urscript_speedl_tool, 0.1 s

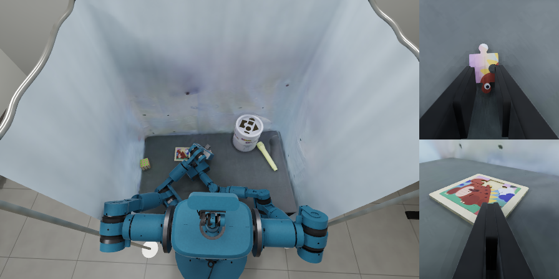R -141 1362 642, -56 28 78, 81 -1 59, 0. L -14 1357 697, 28 89 37, 80 0 -60, 17. Camera 1382, 0 86 51, 100 0 0

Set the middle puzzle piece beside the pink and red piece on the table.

speedl(in_tool([0.000, 0.000, 0.000, 0.00, 0.00, 0.00]), a=5) # right
rq_move(255) # right
speedl(in_tool([0.021, -0.024, -0.062, 0.05, -0.03, 0.04]), a=5) # left
rq_move(198) # left
